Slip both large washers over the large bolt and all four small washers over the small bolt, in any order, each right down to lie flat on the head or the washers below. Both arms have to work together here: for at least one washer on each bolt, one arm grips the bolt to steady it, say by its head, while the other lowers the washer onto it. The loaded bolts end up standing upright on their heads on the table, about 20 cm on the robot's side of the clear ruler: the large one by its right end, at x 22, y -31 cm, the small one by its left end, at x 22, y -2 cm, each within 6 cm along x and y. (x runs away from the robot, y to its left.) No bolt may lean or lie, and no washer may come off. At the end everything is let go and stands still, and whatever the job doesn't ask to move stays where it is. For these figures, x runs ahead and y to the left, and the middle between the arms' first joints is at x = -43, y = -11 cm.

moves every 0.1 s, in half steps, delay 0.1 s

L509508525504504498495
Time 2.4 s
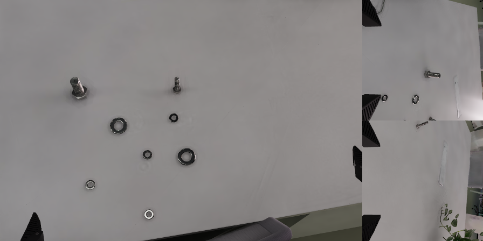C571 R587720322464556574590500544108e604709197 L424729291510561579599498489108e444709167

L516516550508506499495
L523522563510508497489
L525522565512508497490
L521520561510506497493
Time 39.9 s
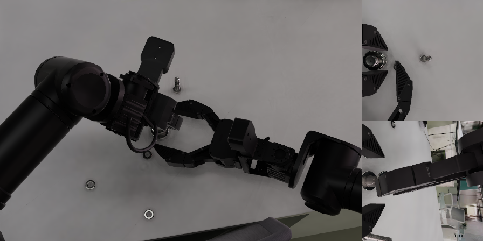C571 R489749334410529533534500594080e612692270 L491746337510597522592500461035e431667267

L500520500
L498520500
L500518498
L500516498
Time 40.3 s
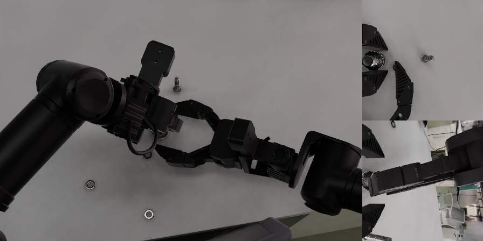C571 R489749334410529533534500594080e612692270 L491749337510597522592500461035e432668267

L500516498
L498514500
L500512500
L500508500
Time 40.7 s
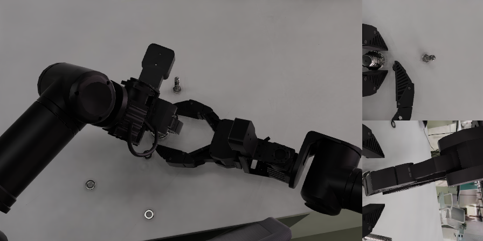C571 R489749334410529533534500594080e612692270 L491751337510597522592500461035e432669267

L500506498
hold
hold
hold
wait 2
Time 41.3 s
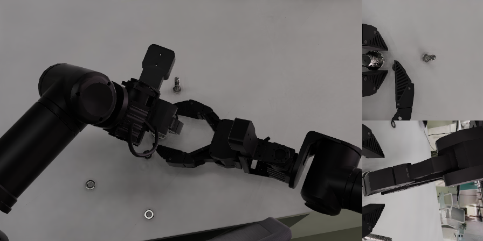C571 R489749334410529533534500594080e612692270 L491751337510597522592500461035e432669267

hold
hold
R500496500 L498500500500500500514
R500494500 L498498500500500500512
R500494502 L500498500500500500510
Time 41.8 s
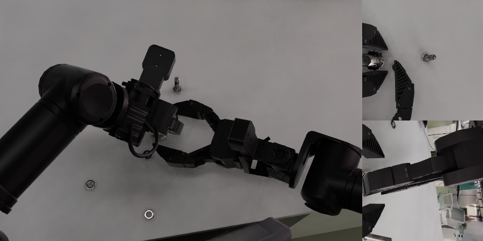C571 R489749333410529532534500594080e612692270 L491751337510597522592500461043e432669267

R500496504
R500496502 L500468500
R500496502 L500438500
R500496502 L499428508
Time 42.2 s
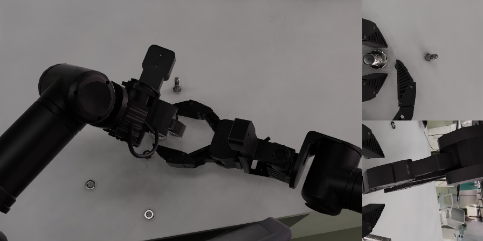C571 R489748333410529532534500594080e612692270 L491746335509597521592499461046e431668266

L485436494502504500500
L469444474
L472462483500504500500
R500500502500500500464 L471488474500506500496
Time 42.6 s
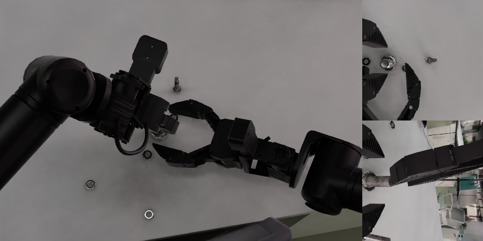C571 R489748333410529533534500594080e613692270 L487736332510597520591499459046e425664264

R500500502500500500464 L458506461500508500500
R500500500500500500471 L453512456500508502500e450492466
R500500500500500500460 L457512453498508502495e454488464
R500500500500500500460 L453512454500508502500
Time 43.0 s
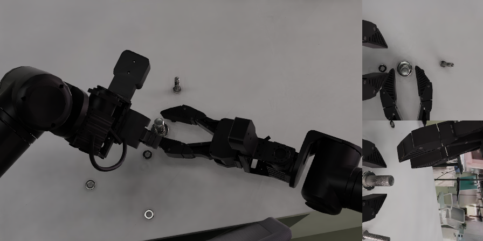C571 R489748334410529533534500594038e613692270 L479738324510598519589500454043e417663258

R500502500500500500462 L453512456500508502500
R500500500500500500480 L457512453498508500495
R500502500500500500481 L455512453498508500500
R500500500500500500481 L455512455498508500500e461486457
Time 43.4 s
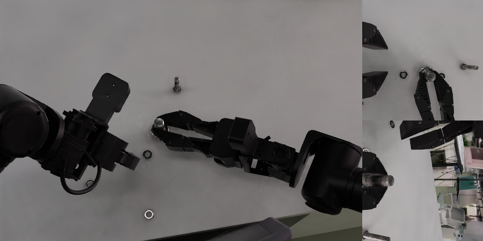C571 R489748334410529533534500594019e613692270 L467741313511598517586500449038e408662249

R500500500500500500481 L457512453498508500495e463482457
L452512458500508502500
L458512461500508502500
L477508471
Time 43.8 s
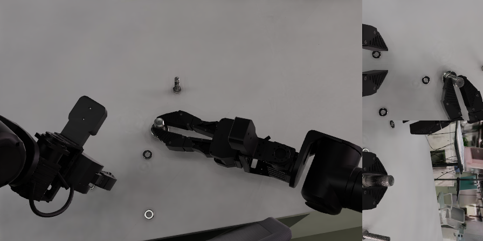C571 R489748334410529533534500594019e613692270 L459744306511598516583500445034e402661242

L487514488
L492524499
L492526501498502500500e498494500
L494522499e498490502
